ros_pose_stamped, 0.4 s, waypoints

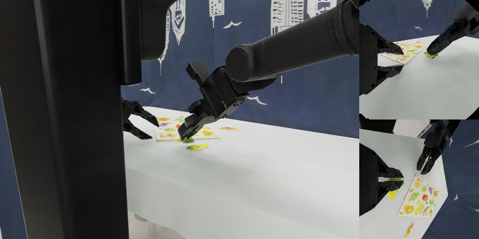R 150 -62 52, 27 67 -70, 93 -37 0, 12. L 145 66 42, 72 -33 -61, -55 25 -79, 39. Camera -516 -463 321, 81 52 -28, 54 -84 1
right_pose: {position: {x: 0.1500, y: -0.0625, z: 0.0518}, orientation: {x: -0.764, y: -0.515, z: -0.322, w: 0.218}}
right_gripper: {position: 0.0120}
left_pose: {position: {x: 0.1453, y: 0.0659, z: 0.0417}, orientation: {x: -0.485, y: 0.754, z: -0.373, w: 0.238}}
left_gripper: {position: 0.0390}

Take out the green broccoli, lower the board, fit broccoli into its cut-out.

right_pose: {position: {x: 0.1497, y: -0.0625, z: 0.0517}, orientation: {x: -0.764, y: -0.516, z: -0.322, w: 0.218}}
right_gripper: {position: 0.0000}
left_pose: {position: {x: 0.1419, y: 0.0688, z: 0.0482}, orientation: {x: -0.487, y: 0.754, z: -0.370, w: 0.238}}
left_gripper: {position: 0.0400}
